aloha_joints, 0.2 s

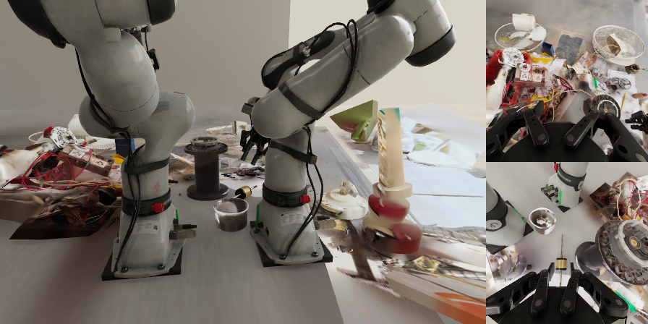R joints 51 -53 -72 -165 -27 120 -122, 262 -123 142, -23 46 -86, 69 70 19, 40. L joints 4 -64 8 -159 3 123 6, 348 238 403, 49 -2 -87, 3 -100 3, 89. Camera -756 40 447, 95 -13 -29, -14 -99 0
[0.063, -1.123, 0.139, -2.771, 0.044, 2.151, 0.101, 0.99, 0.895, -0.933, -1.251, -2.878, -0.479, 2.097, -2.131, 0.44]

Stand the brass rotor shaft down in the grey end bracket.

[0.063, -1.123, 0.139, -2.771, 0.044, 2.151, 0.101, 0.99, 1.139, -0.800, -1.463, -2.761, -0.463, 2.133, -2.171, 0.74]
